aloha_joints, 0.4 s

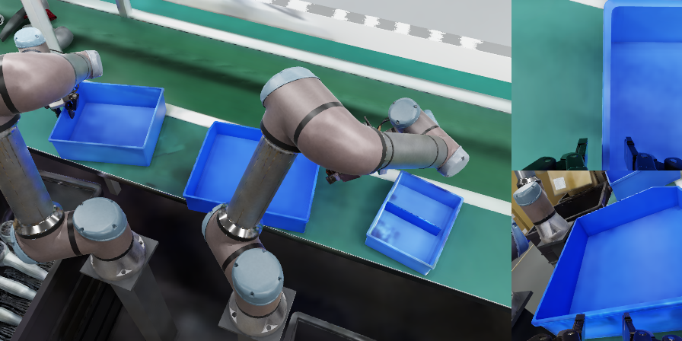R joints 50 -66 98 -68 -75 42, 404 -284 118, -44 70 -57, 88 21 -42, 39. L joints 124 -76 112 -127 -90 -161, 360 609 84, 0 0 -100, 26 -97 0, 40. Camera -412 -361 1215, 55 21 -80, 36 -93 0
[2.158, -1.322, 1.956, -2.210, -1.577, -2.802, 0.45, 0.875, -1.149, 1.706, -1.181, -1.301, 0.732, 0.45]

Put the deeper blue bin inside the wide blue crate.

[2.158, -1.327, 1.951, -2.199, -1.577, -2.802, 0.45, 0.875, -1.149, 1.706, -1.181, -1.301, 0.732, 0.45]
